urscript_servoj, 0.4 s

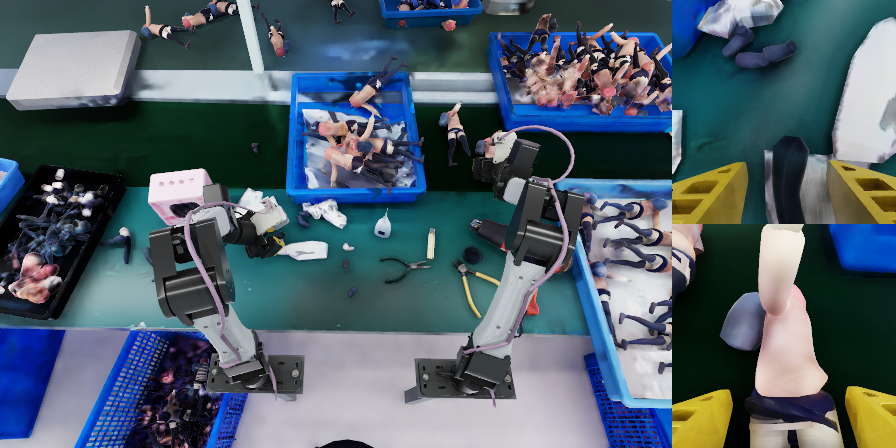R joints -18 133 84 12 -8 -16, 575 -385 22, 80 -10 -59, -2 -99 13, 67. L joints 16 102 51 -29 39 73, 327 218 22, 30 -56 -77, -87 -49 1, 45. Camera -96 46 890, 47 2 -88, 2 -100 -1
servoj([-0.3081, 2.3185, 1.4620, 0.2149, -0.1462, -0.2752]) # right
rq_move(74) # right
servoj([0.2778, 1.7788, 0.8912, -0.5109, 0.6726, 1.2760]) # left
rq_move(132) # left

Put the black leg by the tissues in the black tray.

rq_move(73) # right
servoj([0.2775, 1.7800, 0.8912, -0.5109, 0.6710, 1.2755]) # left
rq_move(252) # left
